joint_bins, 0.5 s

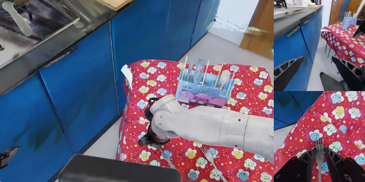R joints -12 -59 -17 -98 117 44 -41, 394 -24 25, 18 16 -97, 66 -75 0, 23. L joints 130 -74 -151 -121 -9 28 -71, 254 412 153, 76 -31 -58, -38 -93 -1, 82. Camera -15 -31 849, 60 10 -79, 17 -99 0

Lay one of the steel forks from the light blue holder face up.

132 124 119 131 128 122 132 56 128 128 128 128 128 128 128 255
